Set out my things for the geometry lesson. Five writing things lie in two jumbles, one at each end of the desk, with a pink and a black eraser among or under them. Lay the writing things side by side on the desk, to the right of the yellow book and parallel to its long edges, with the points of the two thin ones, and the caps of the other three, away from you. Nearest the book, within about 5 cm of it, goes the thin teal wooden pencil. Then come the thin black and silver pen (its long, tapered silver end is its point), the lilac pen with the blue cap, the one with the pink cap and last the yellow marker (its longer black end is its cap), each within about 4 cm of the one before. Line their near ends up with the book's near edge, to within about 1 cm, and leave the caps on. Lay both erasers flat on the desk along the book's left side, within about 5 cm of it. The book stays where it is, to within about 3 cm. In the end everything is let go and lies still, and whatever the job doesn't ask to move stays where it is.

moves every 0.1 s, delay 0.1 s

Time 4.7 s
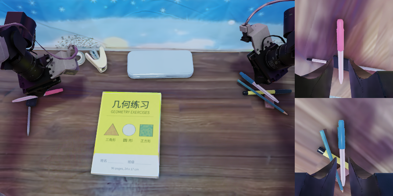C565 R577672350479593529578498563019 L417673338516598509536502407025

R501510500
R500508500
R500507501499499500500
R499507500
R499507500
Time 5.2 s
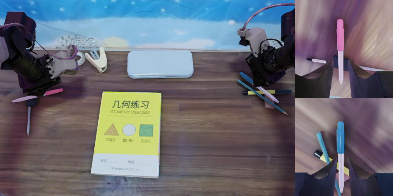C565 R578676350479594528576499564019 L417673338516598509536502407025

R500505501
R500502501
hold
R499502499
hold
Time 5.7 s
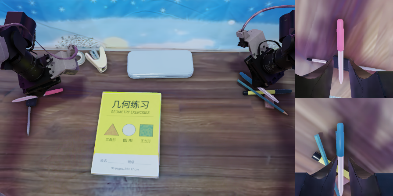C565 R578678350479594527576499565019 L417673338516598509536502407025

hold
hold
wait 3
R500500500499500500481
R500500500499500500481
R500499500499500500493
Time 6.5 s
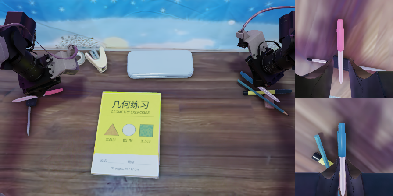C565 R578679350478594526576499565008 L417673338516598509536502407025

R500499500499500500493
R500499501500500500493
R500484506503500500493
R500468511506500499493
R499457511507501499493
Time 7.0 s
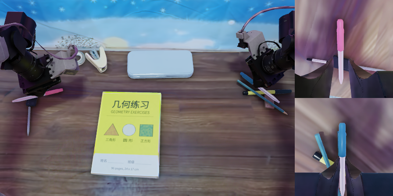C565 R578678349478594525576501565008 L417673338516598509536502407025

R497448510508502500493
R489449500508505500493
R482448494510509501493
R473455485510512501493
R468469476507514502493
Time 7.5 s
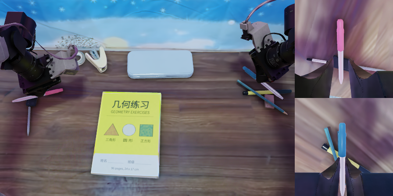C565 R576669349478594526578500563008 L417673338516598509536502407025

R468482472504515502493
R471489471503517502493
R472490471503518501493
R472489471503518501493
R473489472504518501493
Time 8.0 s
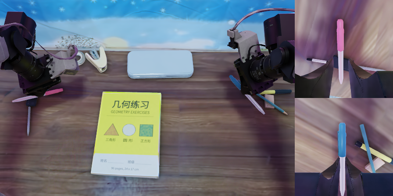C565 R561666337480593531586501550008 L417673338516598509536502407025

R474490473504518501493
R475491472504519501493
R475492473504519501493
R475492473505519501493
R476492474505519501493
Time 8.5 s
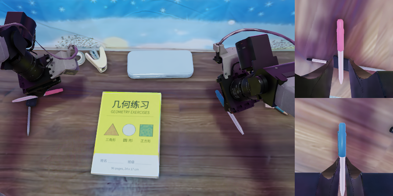C565 R550667325484593532593503538008 L417673338516598509536502407025

R476492473506520501493
R476492475506520501493
R476491475507521501493
R476490477508521501493
R476490477508522501493
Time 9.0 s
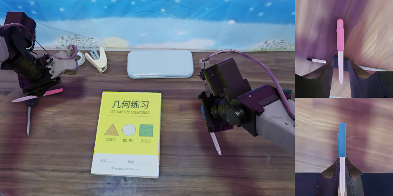C565 R537669313489593534597503523008 L417673338516598509536502407025

R479491479508521501493
R487492486508518501493
R492495490508516501493
R494497492508514501493
R494498491507512501493
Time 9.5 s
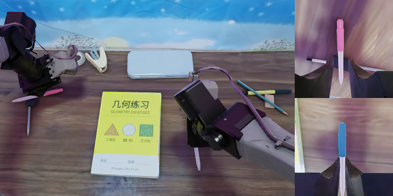C565 R527669303496592538600502505008 L417673338516598509536502407025

R494498494507511501493
R497496499507509501493
R501499501506507501493
R503502503505505500493
R503504503505504500493
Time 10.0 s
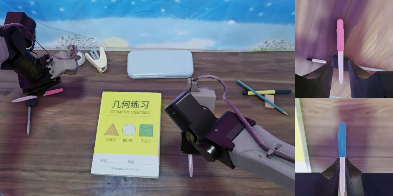C565 R524671300498592540600503498008 L417673338516598509536502407025

R502504504505503500493
R503506503505503499493
R504506502504503499493
R504503502504503499493
R503500502505502499493
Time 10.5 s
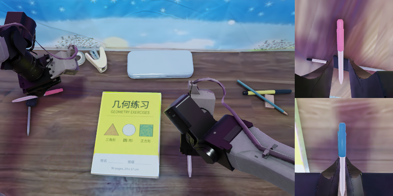C565 R524673301498592540600503497008 L417673338516598509536502407025

R503498503505502499493
R503497503505502499493
R503497503505502499493
R502497503505502499493
R502496503504502499493
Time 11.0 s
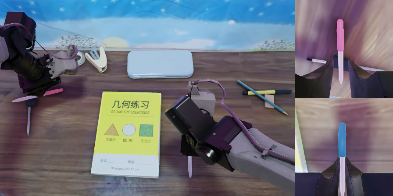C565 R524674301499591541600503497008 L417673338516598509536502407025

R501496503503502500493
R500496502
R499496501
R499496500
R499497500
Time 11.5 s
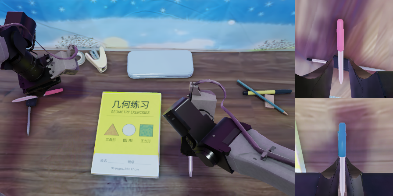C565 R525674301501590543600501495008 L417673338516598509536502407025

hold
hold
hold
R499504499 L499504499499500499500
R498508498498499499493 L498507499498500499500
R497511498497499499493 L499510499
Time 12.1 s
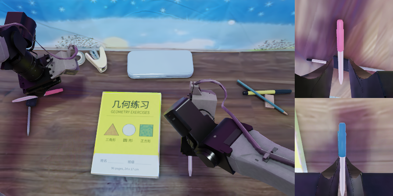C565 R525673301500590544600502495008 L417673338516598508536502407025

R497513499497499498493 L499510500498501500500
R498514499497499498493 L499507500
R499515498496499498493 L499508499
R499515498496500498493 L498508500499500500500
R500516497496500497493 L499508499
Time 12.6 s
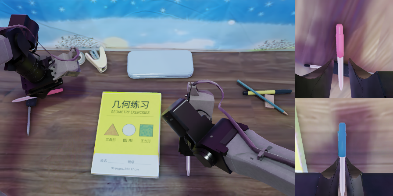C565 R524675302500590544600502495008 L418677338516598506535500406025

R500516498496500497493 L499508498
R500512498496499498493 L499506498
R500510498497499498493 L499504497
R500508498497499499493 L499503497
R500508498497499499493 L499503497
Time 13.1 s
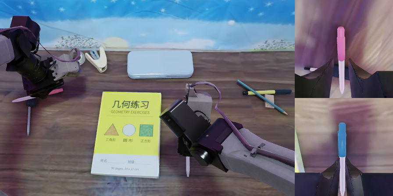C565 R524678302501590543600501495008 L418678338516598506535500406025

R500508498497499499493 L499502497
R500508498497499499493 L498502498
R500507498 L499501499
R500504499
hold
hold
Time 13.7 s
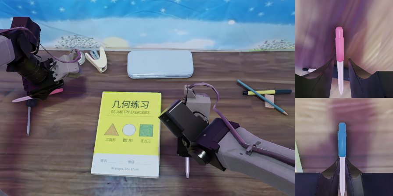C565 R524679301502591541600500496008 L418679338516598505535499406025

hold
hold
R500500500500500499514 L499500499499500500475
R500500500500500500513 L499500499499500500475
R500500501500500500511 L499500500499500500490
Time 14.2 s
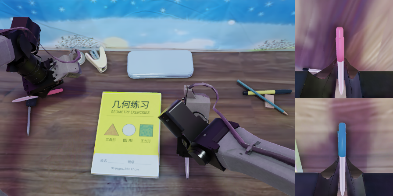C565 R523680301502591540600500496015 L417679338516598505535499406010

L499500501500500500492
L499499501500500500492
L499500501500500500492
R495488504502500502500 L499486507503500501492
R491477508504500504500 L499471512506500501492
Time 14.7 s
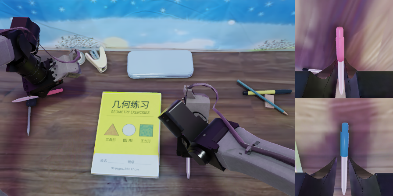C565 R523680301502592540600500496020 L417679338517598505535499406009

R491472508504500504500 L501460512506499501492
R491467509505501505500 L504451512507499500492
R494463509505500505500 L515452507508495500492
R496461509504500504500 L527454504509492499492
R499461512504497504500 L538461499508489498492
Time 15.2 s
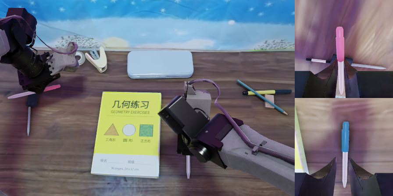C565 R523674301502592540600500496020 L418671338517599503537497407005

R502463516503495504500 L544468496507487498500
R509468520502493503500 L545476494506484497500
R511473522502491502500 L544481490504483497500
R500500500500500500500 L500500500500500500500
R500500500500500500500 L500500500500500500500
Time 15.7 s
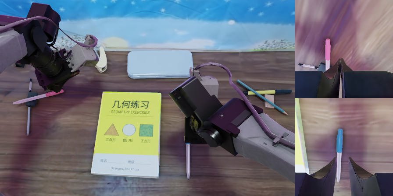C565 R527667306499592540600500501020 L434665335518598508546498411000

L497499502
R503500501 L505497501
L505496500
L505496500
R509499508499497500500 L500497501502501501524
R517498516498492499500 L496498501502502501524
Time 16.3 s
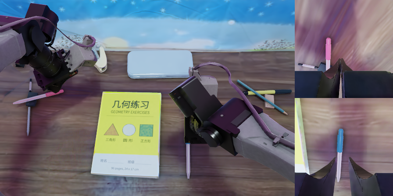C565 R526667306499592540600501502020 L432666335518598507547498412003

R524498525496487499500 L490499501502503501518
R525497529496482499500 L485500501502505502500
R522494532496478500500 L480501501503505502500
R521492534497476500500 L478502501503505502500
R521492533497475500500 L478501501503505503500
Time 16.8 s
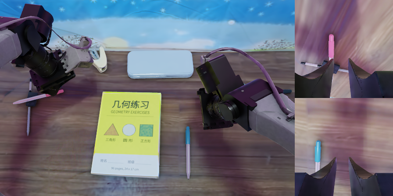C565 R538668316497594533599498514020 L428667336518598507543498410024

R522494531497475499500 L478500502503506503500
R523494531497475499500 L479500503504506503500
R523493533497475499500 L480501502504505503500
R523493534498476500500 L486504501503504503500
R523493535499476500500 L491507500502503502500
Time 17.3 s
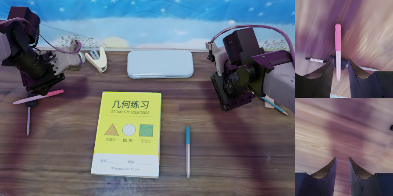C565 R550668327492597524592498538020 L421669337517598508538501408024

R524493534499476499500 L495508500502502502500
R524494534499476499500 L495509499
R524495534499476499500 L495506498
R523495533499478499500 L496503499
R516495525501483500500 L496502499
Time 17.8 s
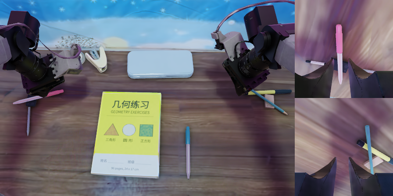C565 R562668339490598516580499560020 L421671337517598509536502407024

R513497522501485500500 L495502499
R511497518500487500500 L495502499
R510499519500488500500 L495502499
R510499516500490501500 L496501499
R506498511501493501500 L498500500
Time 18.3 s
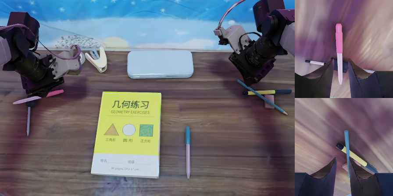C565 R568668346490599512569498573020 L420672337517598509536502407024

R502500507501496502500
R500502505501497502500
R499505504501498502500
R499508504
R499510501
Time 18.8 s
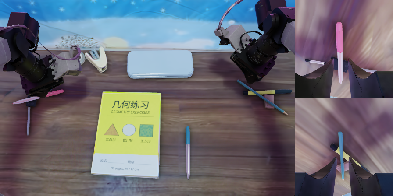C565 R570669348490599513565496576020 L419672337516598509536503407024

R499512498
R499511496497500502500
R499509496498500502500
R499507497498500502500
R499505497498500502500
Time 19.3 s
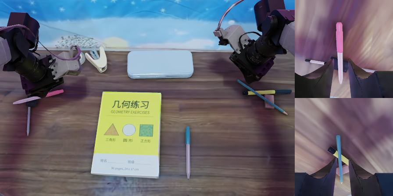C565 R570671349490598514565496576020 L419672337516598509536503407024

R499504497
R499504497
R500504497
R500504497
R500503497
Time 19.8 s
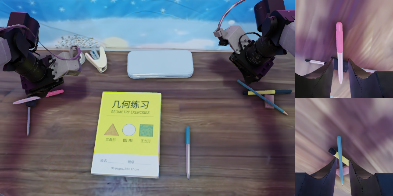C565 R570671349489598514565497576020 L419672337516598509536503407024

R500502498
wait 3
R499501499
R497502498499499500500
R495504499499498500500
R494506500
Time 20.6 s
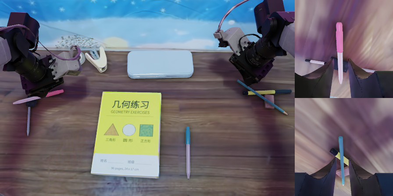C565 R569672348488599512565498576020 L419672337516598509536503407024

R494508501499498500500
R495509502
R496506502
R497505503500499500500
R496505503
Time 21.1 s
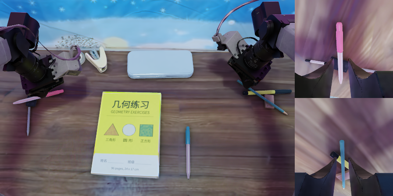C565 R569675348488599510564500576020 L419672337516598509536503407024

R496506504
R496504505
R496501504
R496500503
R497500503
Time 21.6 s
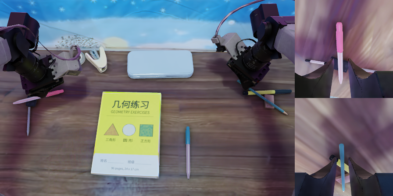C565 R569678348488599509564501577020 L419672337516598509536503407024

R497500503
R496500503
R497500502
R497500501
R497500501
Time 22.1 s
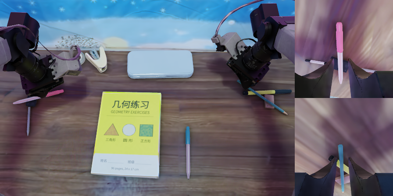C565 R569678348488599510564500577020 L419672337516598509536503407024

R497500500
R497499500
R498499500
hold
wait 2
R500500500499500500480
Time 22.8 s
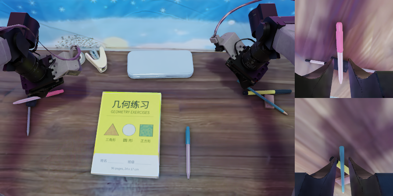C565 R569678348488599510564500577020 L419672337516598509536503407024

R500499500499500500480
R500499501500500500492
hold
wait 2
R500484506503500500496
R500469512506500501496
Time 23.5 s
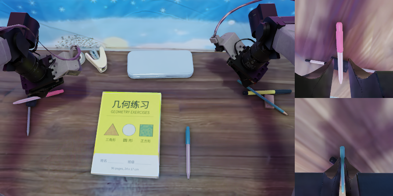C565 R569678348488599510564500577005 L419672337516598509536503407024

R498458511507498501496
R497452507507497501496
R490457496506490500496
R483461490506482500496
R477466484507476500496
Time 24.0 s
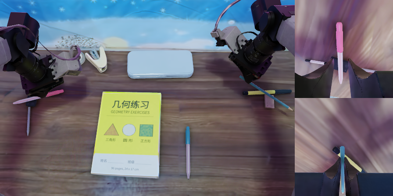C565 R567670348487599507560502580005 L419672337516598509536503407024

R477474479506474500496
R479482474504474500496
R480487474502473500496
R480487474503473500496
R480487474503473500496
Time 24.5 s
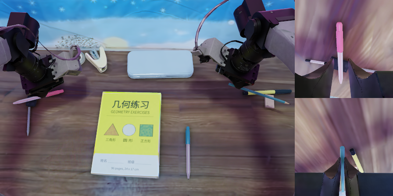C565 R557666339486599503530501595005 L419672337516598509536503407024

R480487473503473500496
R480488473503473500496
R480490472502473499496
R480491471502473499496
R481492471502473499496
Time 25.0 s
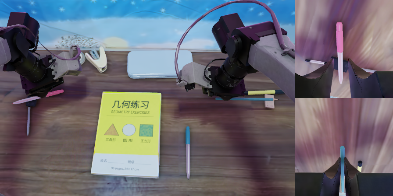C565 R547666329487599496496503600005 L419672337516598509536503407024

R483492471502473499496
R485492472502474499496
R485493472502474498496
R485493472502474498496
R486493472503473498496
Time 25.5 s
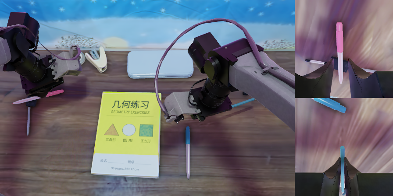C565 R537667317490599489461506592005 L419672337516598509536503407024

R487493473503473498496
R488493474503474498496
R488494474503474497496
R488494474503474497496
R488493475504474498496
